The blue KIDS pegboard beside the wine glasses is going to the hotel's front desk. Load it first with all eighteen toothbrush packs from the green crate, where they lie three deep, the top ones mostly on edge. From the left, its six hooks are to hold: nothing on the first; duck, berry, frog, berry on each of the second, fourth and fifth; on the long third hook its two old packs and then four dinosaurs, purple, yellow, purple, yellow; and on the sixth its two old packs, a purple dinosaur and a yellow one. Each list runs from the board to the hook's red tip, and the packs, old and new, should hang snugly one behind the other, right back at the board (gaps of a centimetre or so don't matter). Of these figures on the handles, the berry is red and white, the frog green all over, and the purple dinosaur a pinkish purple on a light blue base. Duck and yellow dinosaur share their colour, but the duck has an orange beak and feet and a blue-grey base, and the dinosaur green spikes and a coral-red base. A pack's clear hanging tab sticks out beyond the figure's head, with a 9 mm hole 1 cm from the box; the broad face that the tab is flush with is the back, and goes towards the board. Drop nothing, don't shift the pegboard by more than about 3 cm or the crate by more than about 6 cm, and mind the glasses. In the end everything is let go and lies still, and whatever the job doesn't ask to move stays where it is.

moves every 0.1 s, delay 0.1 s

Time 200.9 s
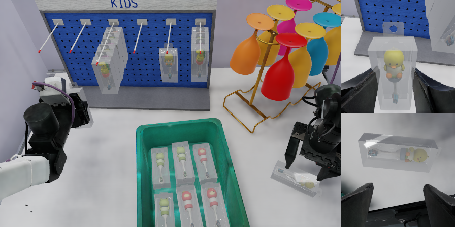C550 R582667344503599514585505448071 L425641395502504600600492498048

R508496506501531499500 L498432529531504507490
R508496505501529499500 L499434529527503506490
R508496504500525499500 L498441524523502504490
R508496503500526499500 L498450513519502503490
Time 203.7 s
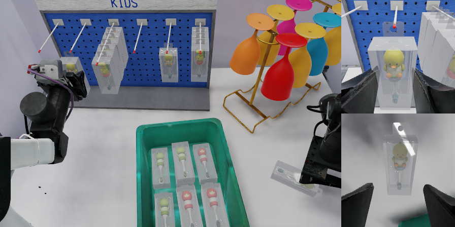C550 R586669344513599492448500415071 L425624406507477597600499493048

R504506498497501497500
R504506497497500497500
R503505498497500498500
R502503498
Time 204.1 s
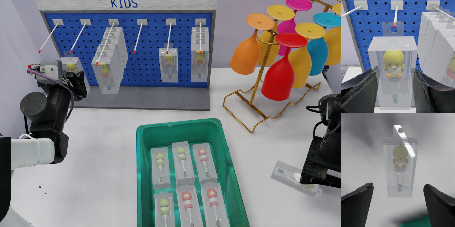C550 R587670344515598490447499415071 L425624406507477597600499493048

hold
hold
hold
hold
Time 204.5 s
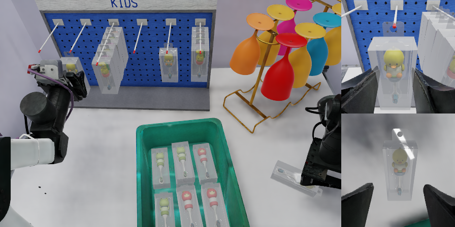C550 R587671344516598489448499415071 L425624406507477597600499493048

hold
R497508502 L501500503
R495516505502500500500 L501500506
R494522504 L501500506
R495524504 L501500506
R498516505 L501501505
R500513507 L501502505
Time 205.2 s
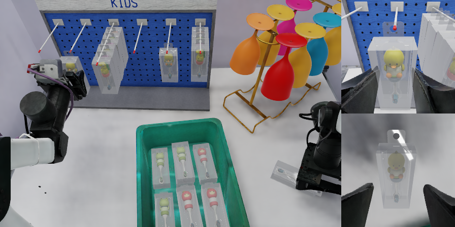C550 R585677343516598489448498415071 L425623406506476597600499493048

R500512506502500500500 L501503505
R500512504 L500505504
R500510502 L500506502
R500509501 L500504501
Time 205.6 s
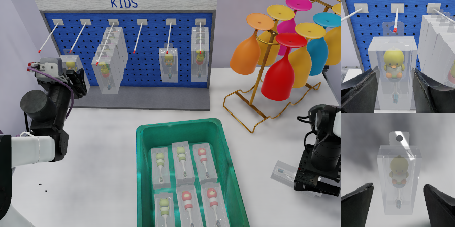C550 R585680344516598489448499415071 L425624408506477597600499493048

R500508500
R500510499500500500500
R500511499
R500508500
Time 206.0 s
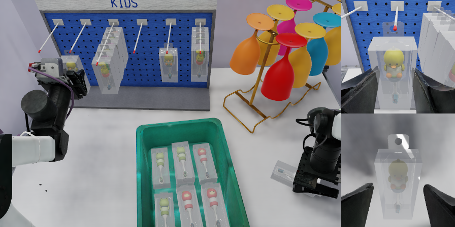C550 R585682344516598489448499415071 L425624408506477597600499493048

R500506500
R500503501
R500502501
hold
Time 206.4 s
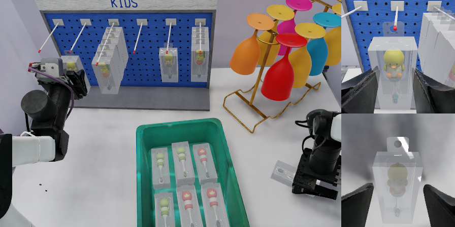C550 R585683344516598489448499415071 L425624408506477597600499493048

hold
hold
hold
hold
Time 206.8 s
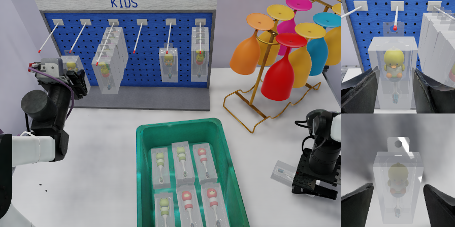C550 R585683344516598489448499415071 L425624408506477597600499493048

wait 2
L500500503
L500500505
L500500505
L500498504
L500497501
